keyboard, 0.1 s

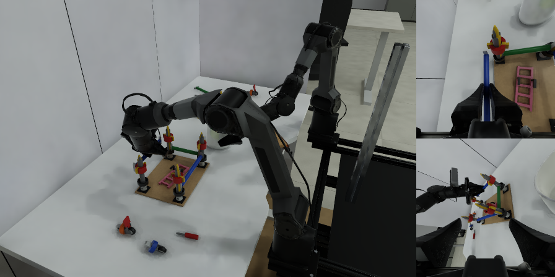R 40 528 827, -89 32 -31, 12 84 53, 99. L -184 562 788, -4 83 55, 90 27 -35, 12. Camera 643, 0 55 84, 100 0 0

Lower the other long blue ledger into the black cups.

L> d1 f3 x12
